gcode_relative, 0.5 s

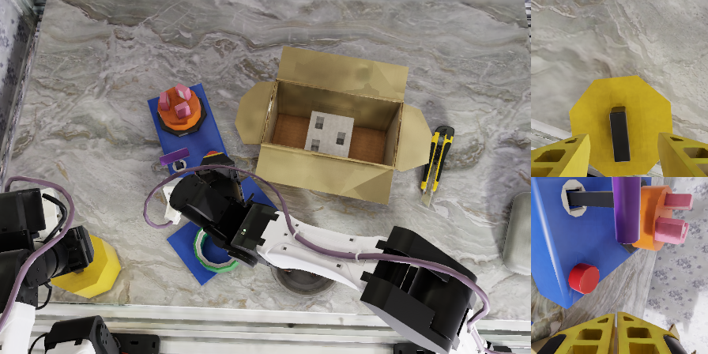R 326 116 115, 82 24 -52, 50 14 85, 0. L 157 350 139, 33 16 -93, 35 -94 -3, 42. Camera -3 -5 935, 35 3 -94, 4 -100 -2

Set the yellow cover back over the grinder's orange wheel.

T1 G91 G1 X-0.2 Y-0.3 Z-0.9 A-0.2 B0.1 C0.0 S0.0
T2 G91 G1 X-3.8 Y2.2 Z0.7 A-0.1 B0.1 C1.2 S41.8
